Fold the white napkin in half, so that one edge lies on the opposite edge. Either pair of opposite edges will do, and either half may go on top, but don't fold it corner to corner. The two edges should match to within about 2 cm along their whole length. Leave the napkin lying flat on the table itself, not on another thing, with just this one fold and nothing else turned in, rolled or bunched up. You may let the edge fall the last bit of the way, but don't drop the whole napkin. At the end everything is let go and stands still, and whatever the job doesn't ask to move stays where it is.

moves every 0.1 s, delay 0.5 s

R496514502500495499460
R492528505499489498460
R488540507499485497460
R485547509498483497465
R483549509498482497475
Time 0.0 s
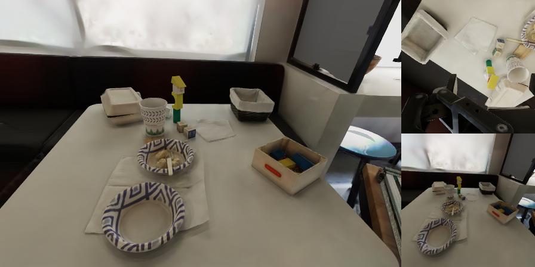C531 R540484388483596522433506426088e637419289

R482548509498481497485
R482547508498481497495
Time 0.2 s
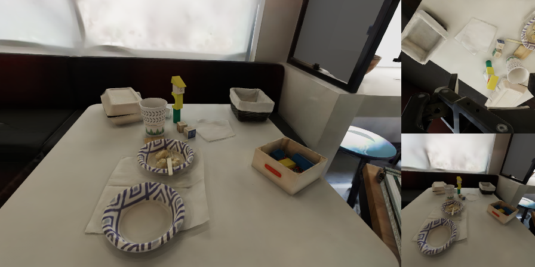C531 R540486388484596522435506424075e637418290

R483547508498481498500
R484546507498482498500
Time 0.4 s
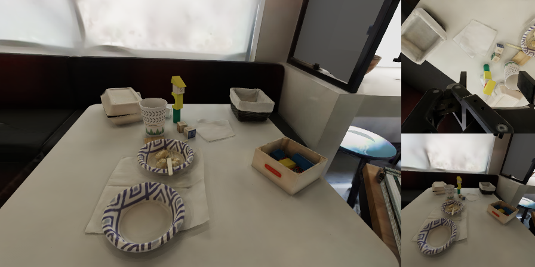C531 R539493389485597520442508419056e634418292

R485546507498482498500
R485546507498481498500
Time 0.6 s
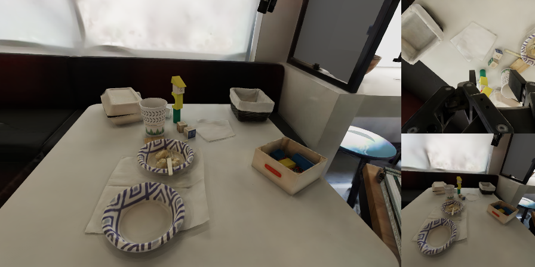C531 R537501390486597518449508414040e631417296

R485546507498481498500
R485547507498481498500
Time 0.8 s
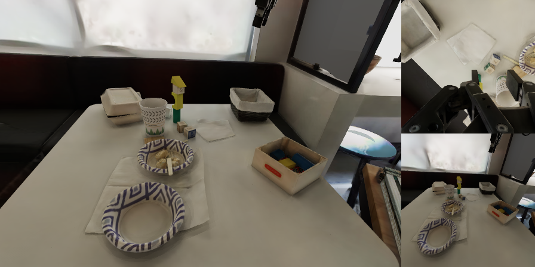C531 R535508391487598516458509410040e627417299

R486547508498482498500
R486546508498482498500
